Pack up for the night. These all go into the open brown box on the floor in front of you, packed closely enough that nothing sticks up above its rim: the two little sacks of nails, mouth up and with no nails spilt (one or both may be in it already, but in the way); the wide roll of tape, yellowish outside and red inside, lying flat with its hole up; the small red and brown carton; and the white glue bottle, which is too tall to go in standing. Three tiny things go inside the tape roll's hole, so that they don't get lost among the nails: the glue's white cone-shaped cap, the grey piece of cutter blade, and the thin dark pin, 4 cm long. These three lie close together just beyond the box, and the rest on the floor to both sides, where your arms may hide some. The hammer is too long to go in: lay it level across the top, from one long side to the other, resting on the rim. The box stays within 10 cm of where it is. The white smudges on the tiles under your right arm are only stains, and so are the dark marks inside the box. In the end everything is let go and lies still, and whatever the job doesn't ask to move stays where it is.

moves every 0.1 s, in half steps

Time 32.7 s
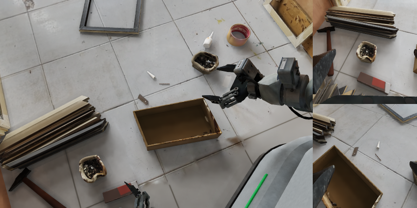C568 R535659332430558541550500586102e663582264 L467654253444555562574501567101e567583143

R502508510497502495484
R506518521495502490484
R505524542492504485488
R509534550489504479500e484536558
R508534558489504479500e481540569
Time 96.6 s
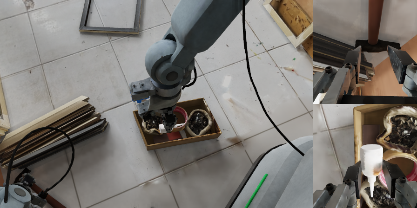C568 R506691306504598480476520595029e551549357 L392705264464590525444501417036e449563201

R494508492501504499490
R495514490e469492481
R494516489500504500490e463488478
R494512498
R494512500500504500490
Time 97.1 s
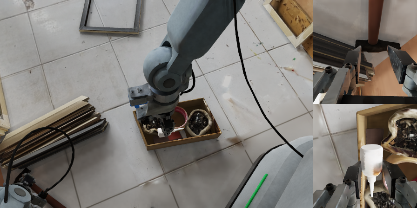C568 R505694303504598480479520596029e545548354 L392705264464590525444501417036e449563201

R494510495
R495512493500504500490e478496483
R494508492e475492483
R497504503
R498502506
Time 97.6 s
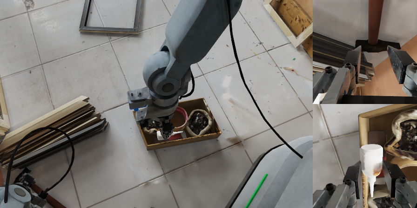C568 R504696302503598480481521596029e542548351 L392705264464590525444501417036e449563201

R497500503
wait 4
R498516506
R498528509
R502526507
R503522503
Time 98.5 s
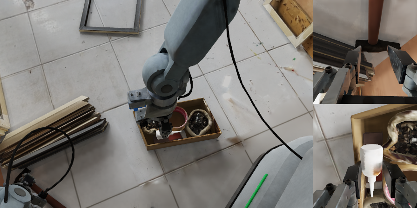C568 R504699303503598480481520596029e542551350 L392705264464590525444501417036e449563201

R500522500
R501522499
R503520500
R503518500
R504518498
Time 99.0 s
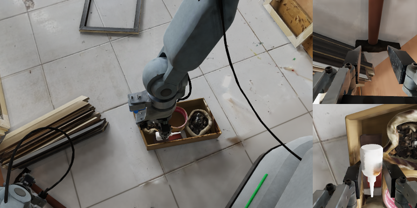C568 R504704303503598480481520596029e541554349 L392705264464590525444501417036e449563201

R501516499
R501514499
R503508500
R504504498
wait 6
R500500500500500500514
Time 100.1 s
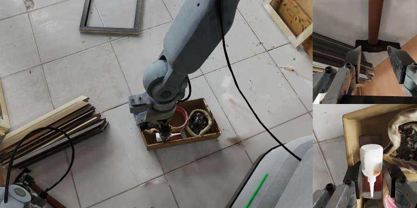C568 R504706303503598480481520596030e541556348 L392705264464590525444501417036e449563201

R500500500500500500505
hold
hold
hold
hold
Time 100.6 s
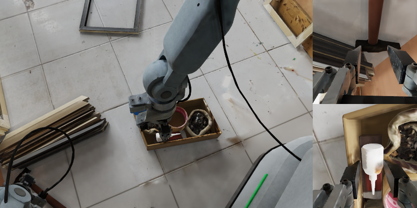C568 R504706303503598480481520596034e541556348 L392705264464590525444501417036e449563201

hold
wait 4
R499486501
R499472504
R490454518500506500500
R483446528501512501500
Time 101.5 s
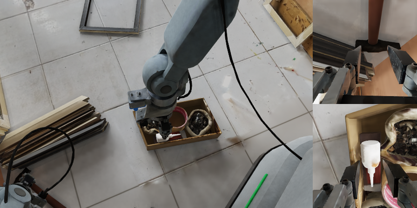C568 R504702304504598480482521596034e542552350 L392705264464590525444501417036e449563201

R474458544506522502500
R473472551507532501500
R471486557508536499500
R465494560508536499500
R463498563507536501500
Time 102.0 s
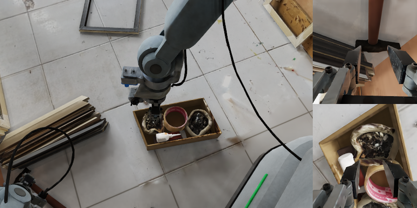C568 R498695316499599485508515599034e546548354 L392705264464590525444501417036e449563201

R467500564508536499500
R469502566508538499500
R466500563508538499500
R469504566510536498500
R468504563508536497500
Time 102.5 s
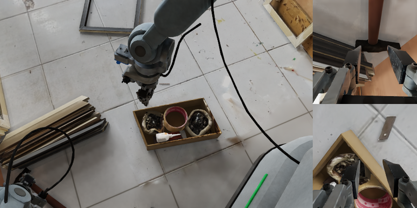C568 R490696333497600494543506590034e548551355 L392705264464590525444501417036e449563201

R478504537504522498500
R479512532504518501500
R483520531504522498500
R484520534504522498500
R486510522503514500500e511530497
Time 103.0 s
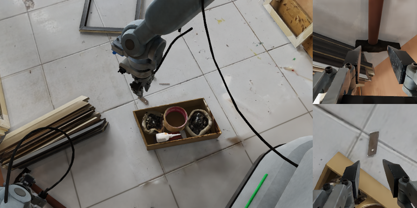C568 R487699340498600498558503582034e547555353 L392705264464590525444501417036e449563201

R492512512501512499500e515536498
R496518504501514499500
R496518507501512499500
R495514503501510499500
R495514506501510499500e509530492
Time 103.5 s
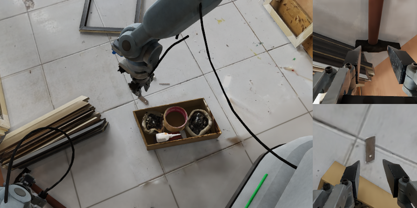C568 R486703342499600500565501576034e548562351 L392705264464590525444501417036e449563201

R495514503501508499500e515534492
R497514503500510500500
R498510506500508500500
R499504504
hold
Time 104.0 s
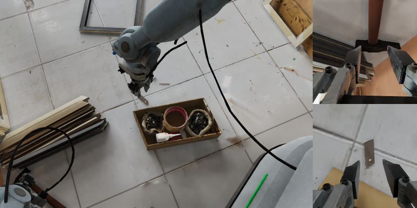C568 R485706343500600500569500572034e550567349 L392705264464590525444501417036e449563201

hold
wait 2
R497516497
R497530497500502500500
R501534499
R503524503e506528487
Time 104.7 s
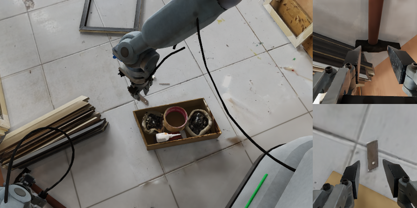C568 R485710342500600500570500571034e549570346 L392705264464590525444501417036e449563201

R502520504e509526490
R500518500
R500516503
R499514501
R500516500
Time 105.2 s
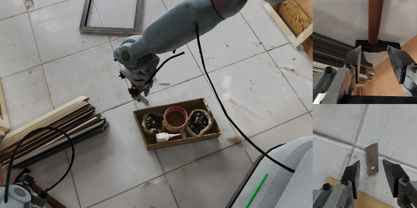C568 R485714342500600500570500571034e549575344 L392705264464590525444501417036e449563201

R501516501
R501510501
R500504503
hold
hold
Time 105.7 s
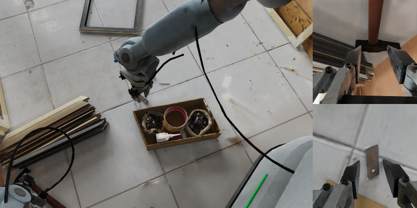C568 R485716342500600500571500571034e549576342 L392705264464590525444501417036e449563201

hold
R501502501500500500466
R501502501500500500466
R501502499500500500477
R501500499500500500483
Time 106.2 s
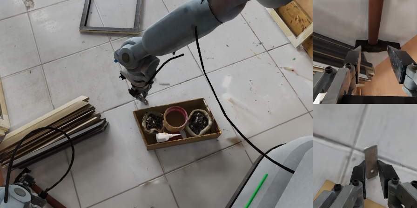C568 R485716343500600500570500571017e549576342 L392705264464590525444501417036e449563201

R501500499500500500483
R501500499500500500483
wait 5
R501486501
R500472503
R493448502501490501490
R491432498500482503490
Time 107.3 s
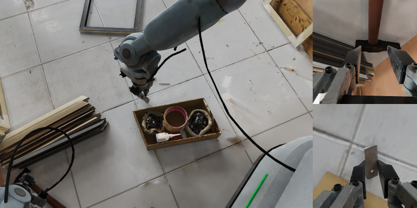C568 R486710343500600501568499574017e551572347 L392705264464590525444501417036e449563201

R499428492499480501490
R509430487500480500490
R521440473500478500490
R532448464499478501490
R544466459499478501490
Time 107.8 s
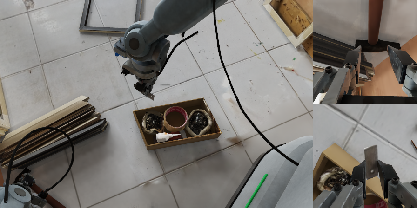C568 R491697339500600501555499583017e556561356 L392705264464590525444501417036e449563201

R548474457499478501490
R551482452500478500490
R551484454500478500490
R550486453499478501490
R551486457499480501490
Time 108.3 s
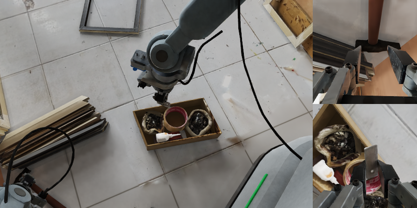C568 R505692328500600501537499593017e563556361 L392705264464590525444501417036e449563201

R550500456499480499490e503484505
R547512456499480499490e494492500
R532536470500478500490
R521552479499478501490
R512560489500482500490
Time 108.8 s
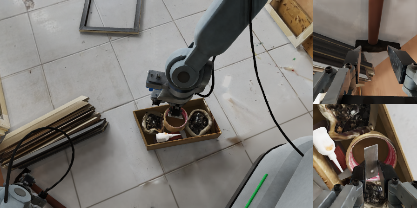C568 R514700320500600500519500598017e562558360 L392705264464590525444501417036e449563201

R504554501501486499490
R496544502500488500490
R496524504e477502487
R498520506501496501490e474498487
R492518506
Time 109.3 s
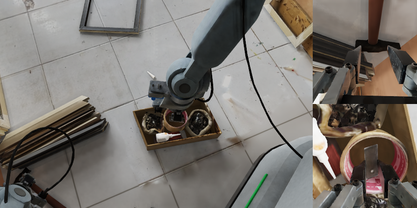C568 R515709320500600500512500599017e557561357 L392705264464590525444501417036e449563201

R492520506501496501490
R495518503
R496516502500496500490
R496514502e482502490
R494514500500496500490e481502488
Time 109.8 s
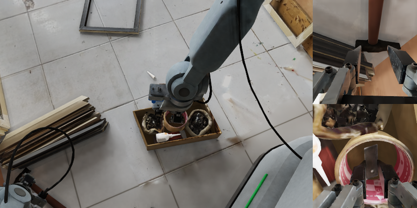C568 R515713320500600500509500600017e555563355 L392705264464590525444501417036e449563201

R493512505
R492506506
R496502502
R496500499
R494500500
R494500500
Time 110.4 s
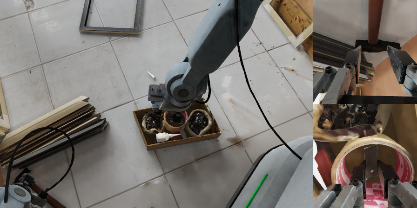C568 R515714321500600500508500600017e554563354 L392705264464590525444501417036e449563201

R496500499
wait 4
R500500500500500500514
R500500500500500500508
R500500500500500500506
hold
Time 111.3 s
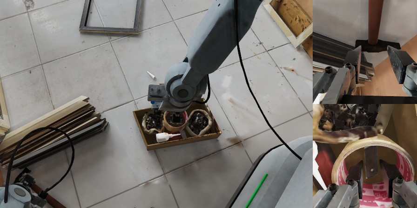C568 R515714321500600500508500600025e554563354 L392705264464590525444501417036e449563201

hold
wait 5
R500484500
R500468500
R497446503500498500500
R497434503
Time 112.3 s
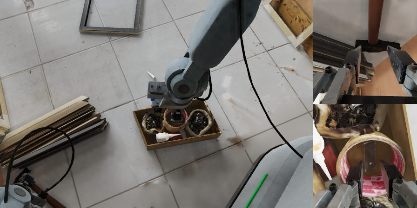C568 R515707321500600500507500600025e555558356 L392705264464590525444501417036e449563201

R494432513499498501500
R492434525499496501500
R489452546e501444517
R485470559e495452509
R489488573503498500500
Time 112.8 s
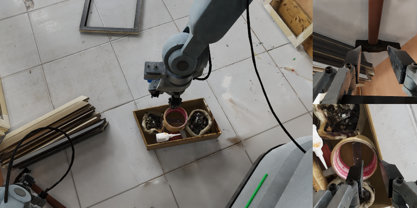C568 R513696328500600499505501600025e556547361 L392705264464590525444501417036e449563201

R485498577
R486502579503498500500
R485502580e487482497
R485502580501498501500e480482493
R482504580
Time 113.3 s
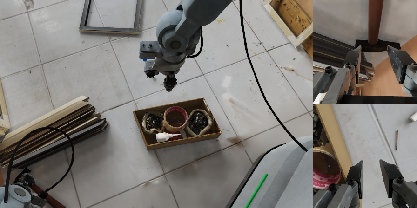C568 R509696347499600499501501600025e554543360 L392705264464590525444501417036e449563201

R490502553
R491512543
R494520534e475508483
R494522543501498499500e471508482
R496510529
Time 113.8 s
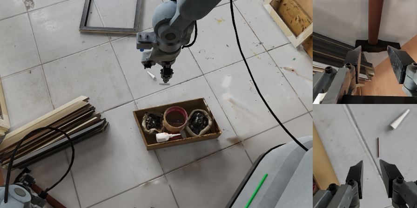C568 R506700357499600500500500600025e550545358 L392705264464590525444501417036e449563201

R497514521
R501520508
R502522507
R501518508e487510488
R501516508e484508488
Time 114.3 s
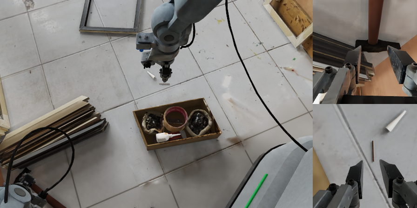C568 R506704359500600500500500600025e548548356 L392705264464590525444501417036e449563201

R501514508
R502514507
R500514506
R500508503
hold
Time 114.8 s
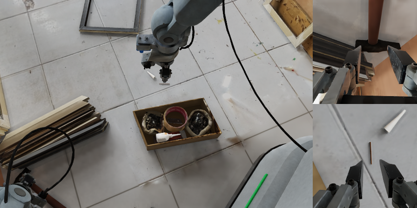C568 R506707360500600500500500600025e547550354 L392705264464590525444501417036e449563201

hold
hold
R500518503500498500488
R500530503500498500488
R504534501500500500492
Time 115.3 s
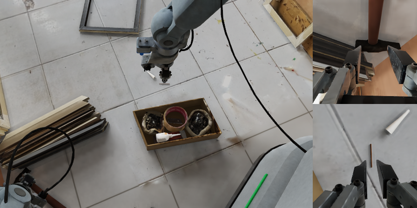C568 R506710360500600500500500600015e547553353 L392705264464590525444501417036e449563201

R501524501
R500518503
R499516501
R500516503
R500516500
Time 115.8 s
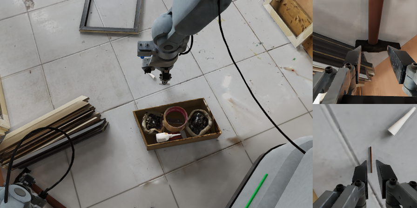C568 R506714360500600500500500600014e546558351 L392705264464590525444501417036e449563201

R500516500
R500516500
R501510501
R501506501
R500506500
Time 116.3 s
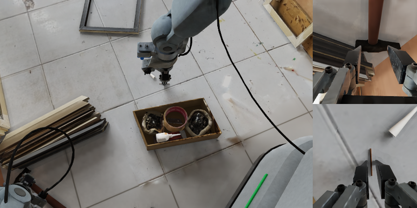C568 R506716360500600500500500600012e546560350 L392705264464590525444501417036e449563201

R500506500
R500506500
R501506499
R501506499
R501506499
R501506499
R501506499
R501506499
R501506499
R501506499
R501506499
R501504499501500501488
R501504499501500501488
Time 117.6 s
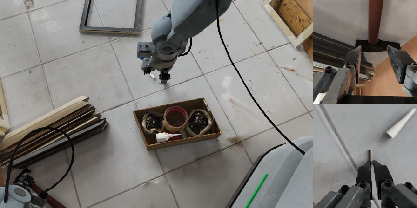C568 R505717361499600501500499600006e546560350 L392705264464590525444501417036e449563201

R504502496500500500494
R504502496
R504486496
R504472496
R501450501
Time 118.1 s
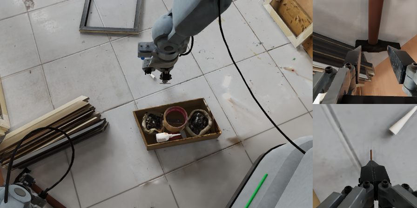C568 R506714360500600501500499600001e546557351 L392705264464590525444501417036e449563201

R499438504
R497458500
R499484499
R503498497
hold
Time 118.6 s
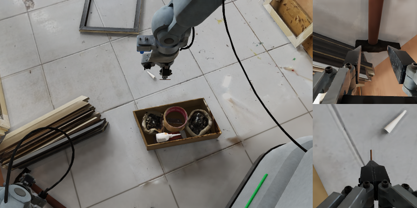C568 R506707360499600500500500600001e547551354 L392705264464590525444501417036e449563201

hold
hold
hold
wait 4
R502488491500504500499
R503478481500510500499
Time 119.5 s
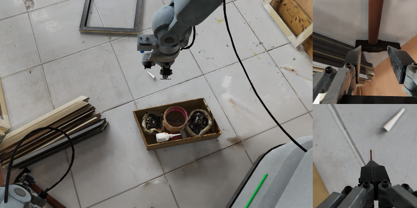C568 R506706359499600501503499600001e548549355 L392705264464590525444501417036e449563201

R507470458499516499499
R512470441499520499499
R516472428497520500499
R515476425497520500499
R515476425497520500499
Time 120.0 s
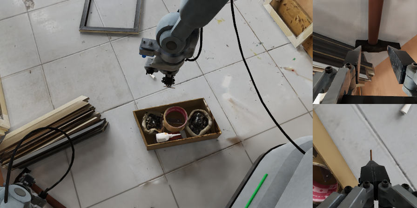C568 R510699346500600501522499598001e551544358 L392705264464590525444501417036e449563201

R514476424499520501499
R517476427499522501499
R515478425497520500499
R516486428497520500499
R514492427497522500499
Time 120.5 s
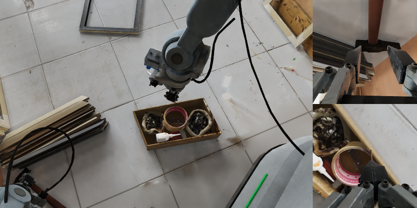C568 R513694329499600501541500591001e553543360 L392705264464590525444501417036e449563201

R518522438499522499499
R514548448499520499499e517570493
R510560471499520499499e522578493
R504556490499518501499
R499546504501516501499
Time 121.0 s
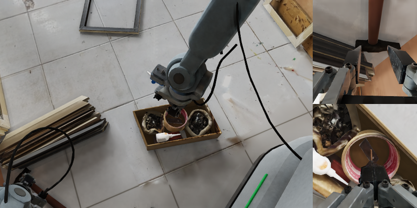C568 R515704321500600500556500583001e556556358 L392705264464590525444501417036e449563201

R500528500500508500499
R497522497500506500499e515532495
R497524497500506500499e520534496
R501526499500506500499
R501520501500506500499
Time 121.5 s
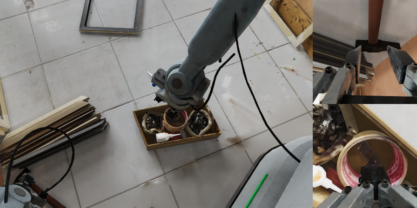C568 R515709320500600500561500580001e558562357 L392705264464590525444501417036e449563201

R499518501
R497518497500504500499
R499518499500504500499e512524495
R499516499500504500499e517524496
R503512500
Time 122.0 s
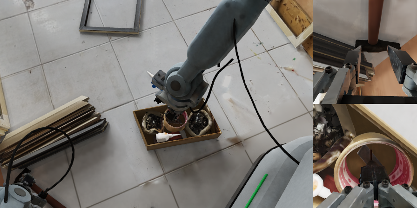C568 R515713320500600500564500577001e560567356 L392705264464590525444501417036e449563201

R501506501
hold
hold
R501502501500500500514
R500502500500500500511
R500502500500500500508
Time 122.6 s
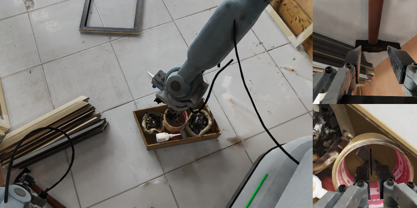C568 R515714321500600500564500577010e560567355 L392705264464590525444501417036e449563201

hold
hold
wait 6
R500484500
R500468500
R497444503500504500500
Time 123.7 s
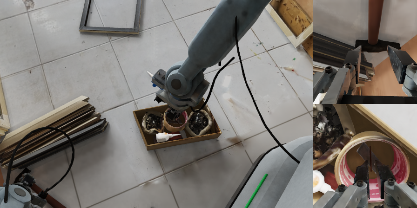C568 R515710321501600500564500577011e561565357 L392705264464590525444501417036e449563201

R496430504
R488430516500504503500e539470529
R485436529e541476526
R479460548500504500500
R469480558
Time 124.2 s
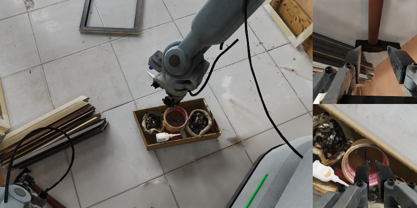C568 R512697327500600500566500575011e567558362 L392705264464590525444501417036e449563201

R466498571501506501500
R468506576501506501500e511512499
R471510575e511518497
R472512574501506499500
R470512573501508499500
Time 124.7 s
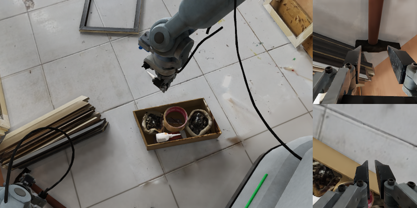C568 R505698344500600500568500573011e567560362 L392705264464590525444501417036e449563201

R467510570501506501500
R470512573501506501500
R473512572
R482506548
R486506543
